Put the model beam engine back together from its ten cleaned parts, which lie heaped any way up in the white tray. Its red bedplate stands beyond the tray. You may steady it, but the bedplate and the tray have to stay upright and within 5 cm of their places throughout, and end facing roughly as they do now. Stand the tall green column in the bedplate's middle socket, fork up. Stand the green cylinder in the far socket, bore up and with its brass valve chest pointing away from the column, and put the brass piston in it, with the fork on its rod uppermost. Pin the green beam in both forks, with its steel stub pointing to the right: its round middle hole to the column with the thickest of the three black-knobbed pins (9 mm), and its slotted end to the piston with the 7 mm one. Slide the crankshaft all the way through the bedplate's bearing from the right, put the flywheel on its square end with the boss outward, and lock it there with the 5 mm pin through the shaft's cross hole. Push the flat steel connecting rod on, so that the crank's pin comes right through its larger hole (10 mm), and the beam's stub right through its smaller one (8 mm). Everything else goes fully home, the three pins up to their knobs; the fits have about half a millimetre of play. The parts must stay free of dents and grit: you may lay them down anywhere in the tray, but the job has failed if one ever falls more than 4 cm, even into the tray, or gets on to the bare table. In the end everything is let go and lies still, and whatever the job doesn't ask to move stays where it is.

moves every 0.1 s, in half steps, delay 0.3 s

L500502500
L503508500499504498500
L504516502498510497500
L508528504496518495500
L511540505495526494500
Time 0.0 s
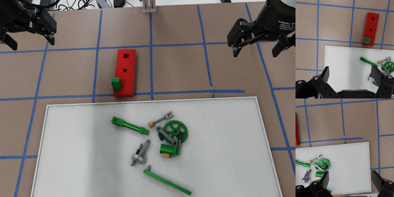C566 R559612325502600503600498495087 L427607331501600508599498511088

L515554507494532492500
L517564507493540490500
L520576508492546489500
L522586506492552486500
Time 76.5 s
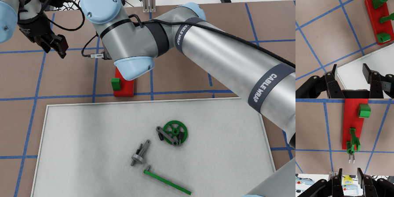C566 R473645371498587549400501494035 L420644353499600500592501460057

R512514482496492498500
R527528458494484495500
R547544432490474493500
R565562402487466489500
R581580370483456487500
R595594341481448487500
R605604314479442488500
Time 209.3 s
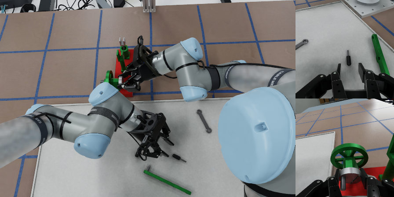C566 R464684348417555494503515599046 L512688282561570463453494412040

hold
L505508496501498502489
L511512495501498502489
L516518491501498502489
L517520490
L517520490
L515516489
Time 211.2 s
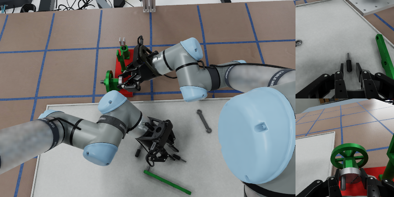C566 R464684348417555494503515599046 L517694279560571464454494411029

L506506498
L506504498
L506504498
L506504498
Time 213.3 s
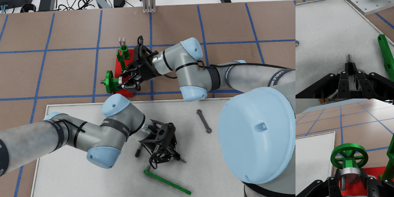C566 R464684348417555494503515599046 L519696278560571464454494411012

hold
hold
hold
hold
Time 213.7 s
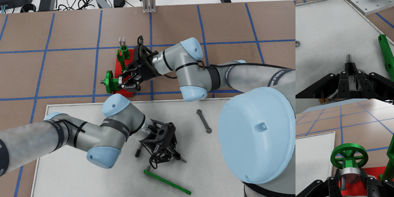C566 R464684348417555494503515599046 L519696277561571464454494411012

L498492501
L498482501
L498462504
L495442506
L484424519497494500490
L471410528494488499490
L453400544490480500490
L439392556486474501490
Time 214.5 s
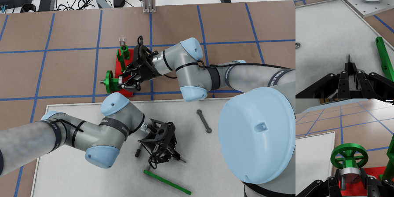C566 R464684348417555494503515599046 L518691278560571464454494411012

L428388567484468502490
L421384572484466502490
L438410557487474502490
L456438539491482501490
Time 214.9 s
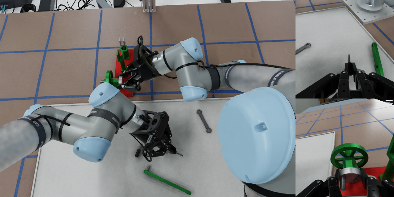C566 R464684348417555494503515599046 L511678284564569466464488408012

L475464523496490501490
L489480513497494500490
L496490508
L499494506
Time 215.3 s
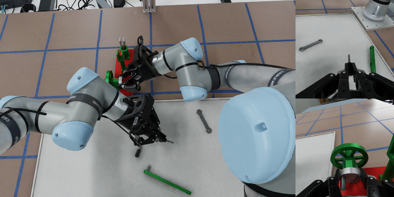C566 R464684348417555494503515599046 L505670289566568469472484405012

L500496503
hold
hold
hold
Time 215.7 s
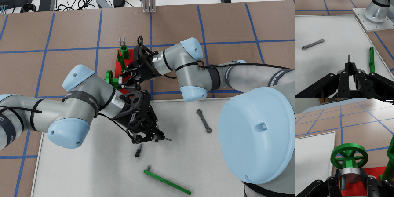C566 R464684348417555494503515599046 L504668290567568469473483405012

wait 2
L498502501
L496502505500496503490
L491504511496490505490
L482506520493480507490
L474510529487472509490
L465510537484462512490
L458512545481456514490
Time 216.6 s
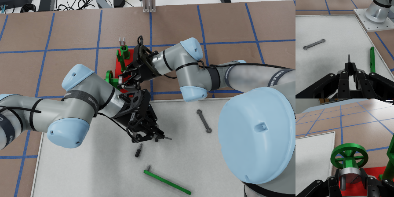C566 R464684348417555494503515599046 L504668291567568471476483405012

L450512551476448515490
L442514557473440517490
L436514561470434517490
L431514565467428516490
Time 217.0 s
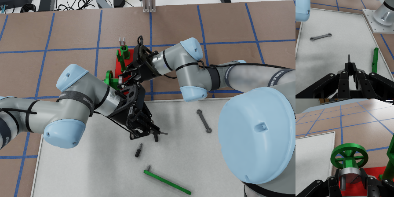C566 R464684348417555494503515599046 L500670295568570477492475403012

L426514568466422515490
L420514570466418515490
L414512569465414513490
L410512570464412511490
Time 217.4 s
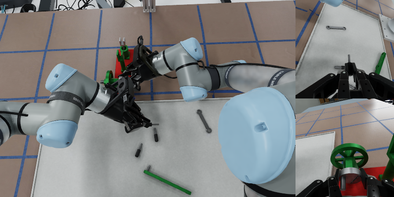C566 R464684348417555494503515599046 L492671303568572487521464409012

L406510568463410507490
L405508566464408504490
L404508565464408501490
L403506560464408499490
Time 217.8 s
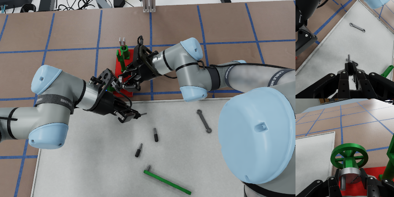C566 R464684348417555494503515599046 L482673312566575500553454429012

L403504557466410497490
L404502552468412496490
L406502548468414493490
L411500544473418493490
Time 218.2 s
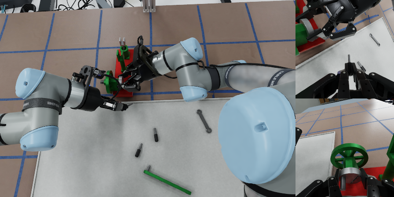C566 R464684348417555494503515599046 L470673319563576514574445461012

L415500539474424492490
L421498535477430489490
L429498529480438490490
L439498524483446490490
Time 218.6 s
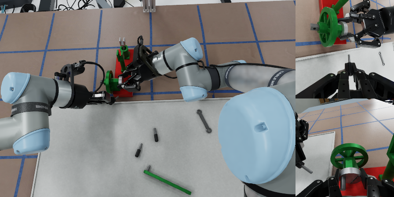C566 R464684348417555494503515599046 L459674325558577525581441496012

L448498520486454491490
L459498515490462493490
L468498511492472496490
L479500505495482496490
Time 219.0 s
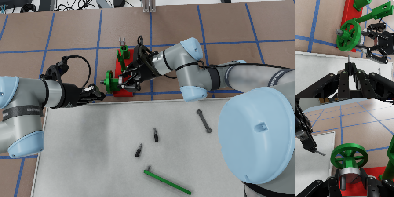C566 R464684348417555494503515599046 L451673329554577533576438521012

L488500504496490498490
L493500500
hold
hold
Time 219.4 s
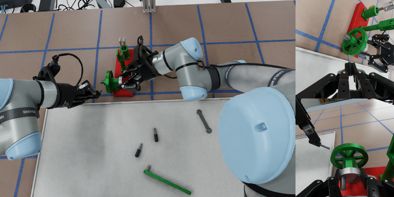C566 R464684348417555494503515599046 L448673330552577537571437531012

hold
hold
hold
hold
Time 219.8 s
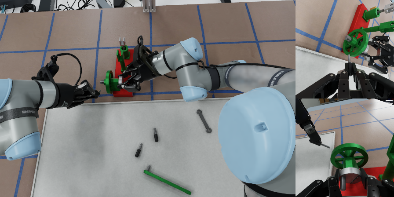C566 R464684348417555494503515599046 L447673330552577537571437532012

L500504507504498502490
L502508513505498504490
L501510519506496505490
L502512520505496504490
L502512520505494504490
L502512520507496503490
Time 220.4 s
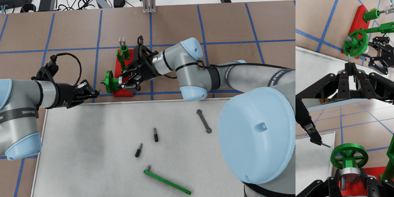C566 R464684348417555494503515599046 L447673331550577538571438532012

L503510518507496503490
L502508516505496504490
L503508515504496502490
L504508512
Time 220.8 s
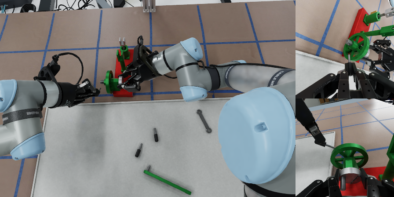C566 R464684348417555494503515599046 L447675333548577541572438532012

L504508512504498502490
L504508512
L501506512504498502490
L501506512
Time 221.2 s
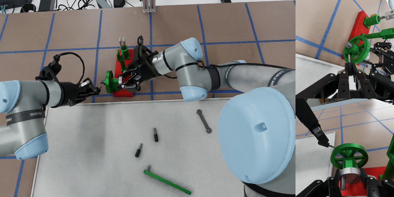C566 R464684348417555494503515599046 L447676335547577543572438532012

L501504509
L501504509504498502490
L501504509
L501504509
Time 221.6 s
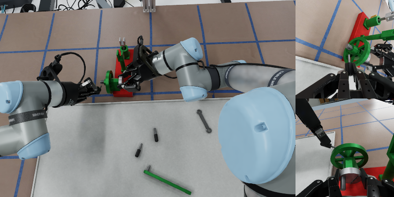C566 R464684348417555494503515599046 L447676336546577544572438532012

L501504509503498500490
L501506509
L501504509501498502490
L501504509502498503490
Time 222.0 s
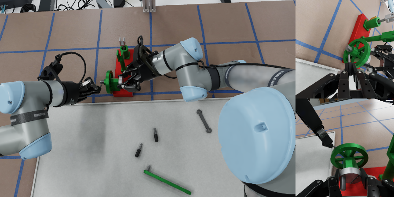C566 R464684348417555494503515599046 L447677337545577546572438532012

L501504509
L503504508
L502502506
L502502503
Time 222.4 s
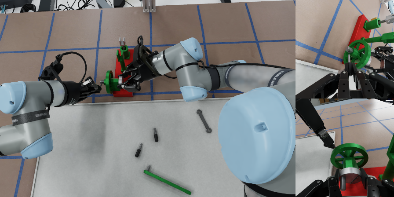C566 R464684348417555494503515599046 L447677338544577547572439532012

hold
hold
hold
L501502504
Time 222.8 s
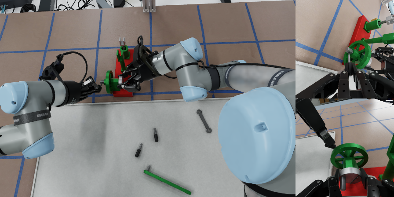C566 R464684348417555494503515599046 L447677338544577547572439532012

L500504507502500499490
L500504507
L500504507
L500504507
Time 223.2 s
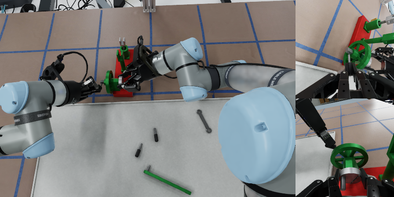C566 R464684348417555494503515599046 L448678339544577547572439532012

L500502507
L500502507
L501502504
L502502503
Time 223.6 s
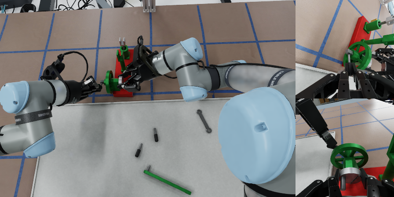C566 R464684348417555494503515599046 L448678340544576548572439532012

L501502502
hold
L498500501
hold
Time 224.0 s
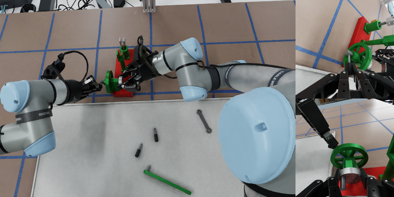C566 R464684348417555494503515599046 L448679340544576548572439532012

L498498501
L500500500
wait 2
L501500502
L500502503
hold
L500502503
L501502504
L500504507
L501506509
L501506512
L501506512
L501506512
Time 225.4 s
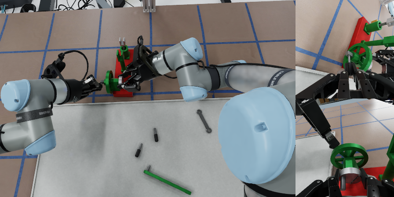C566 R464684348417555494503515599046 L448679341544576548572438532012

L500506510
L500504507
L500504507
L500504507
